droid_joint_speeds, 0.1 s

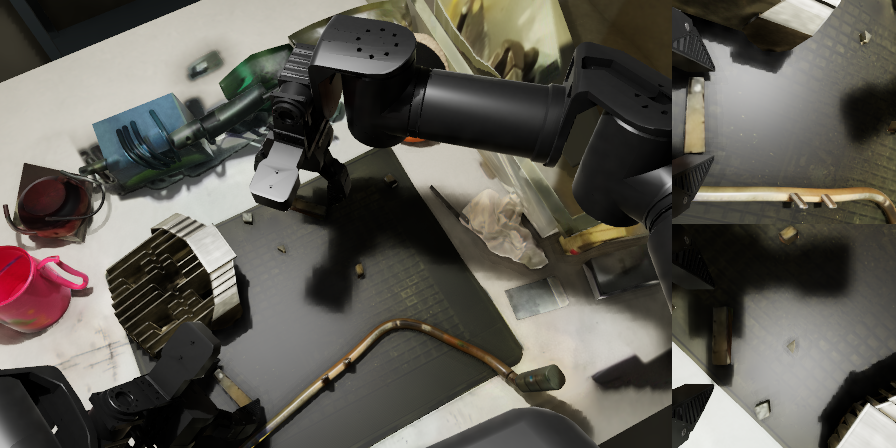R joints -76 -30 84 -78 11 1 85, 521 -87 65, 0 1 -100, 65 76 1, 87. L joints -34 63 -49 -140 68 73 6, 289 112 20, 18 -37 -91, -90 -43 0, 78. Camera 141 14 775, 39 -16 -90, -38 -93 0

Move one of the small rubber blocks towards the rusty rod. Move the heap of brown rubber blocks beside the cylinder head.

[0.15, 0.12, 0.10, 0.30, 0.10, -0.14, -0.24, 0.19, -0.11, 0.11, 0.26, -0.14, 0.45, 0.16, 0.14, 0.26]
